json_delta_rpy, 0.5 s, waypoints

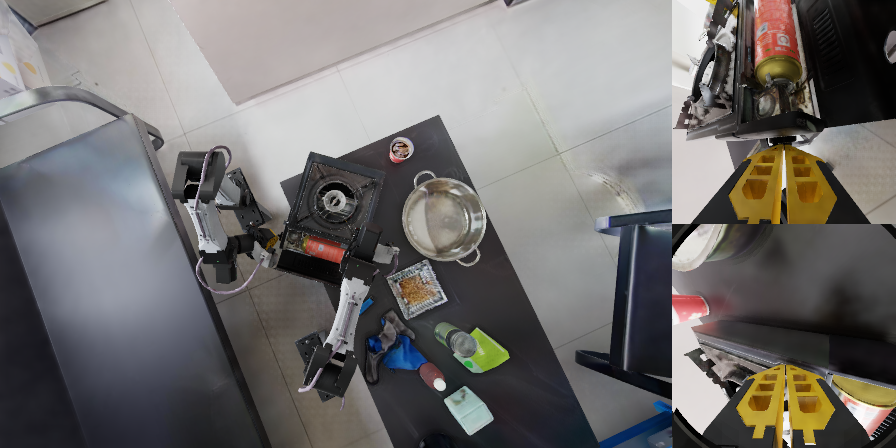R 304 8 96, 31 31 -90, -60 -67 -44, 0. L 49 130 61, 75 -15 -65, -61 -56 -56, 0. Camera 180 -14 1217, 6 9 -99, 90 -44 1

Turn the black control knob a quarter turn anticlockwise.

{"right": {"position": {"x": -0.1, "y": -0.2, "z": -0.3}}, "left": {"position": {"x": 13.5, "y": 13.0, "z": 0.7}, "rotation": {"roll": 1.0, "pitch": -2.1, "yaw": -0.1}}}
